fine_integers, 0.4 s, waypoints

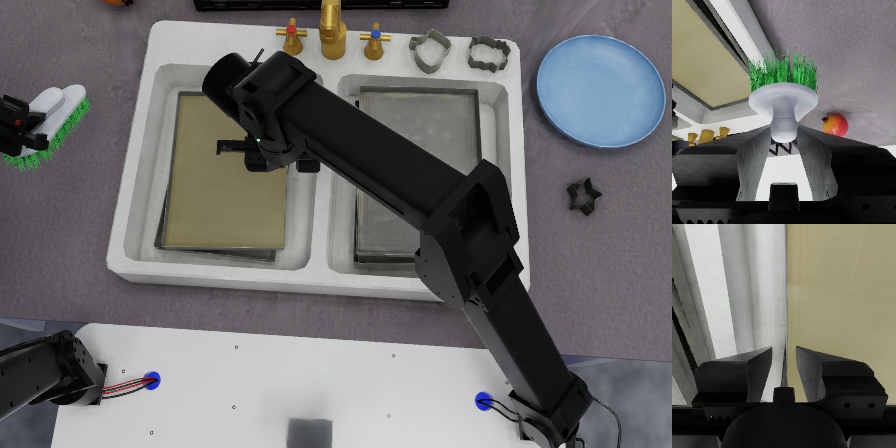R 321 57 59, 16 0 -99, -5 100 -1, 24. L 287 344 221, 51 -21 -83, 35 94 -3, 23. Camera -14 -32 816, 31 2 -95, 7 -100 1
32114,5738,5890,-746,29797,-24,2372,28727,34438,22092,4411,25271,-1691,2308

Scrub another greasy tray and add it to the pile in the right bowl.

32113,5662,4794,-771,29804,-76,2364,28733,34417,22089,4399,25265,-1688,0
